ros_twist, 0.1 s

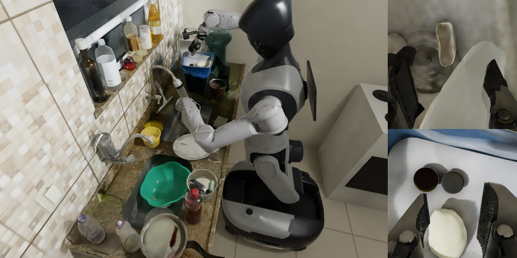R 505 -436 403, 44 19 -88, 41 -91 0, 41. L 393 -58 95, -10 -40 -91, -97 25 0, 49. Camera 136 983 1129, 17 -69 -71, -97 -25 1

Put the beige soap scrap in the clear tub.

right_twist: {linear: {x: 0.000, y: 0.000, z: 0.000}, angular: {x: 0.00, y: 0.00, z: 0.00}}
right_gripper: {position: 0.042}
left_twist: {linear: {x: 0.005, y: -0.006, z: -0.023}, angular: {x: 0.04, y: -0.04, z: -0.06}}
left_gripper: {position: 0.050}
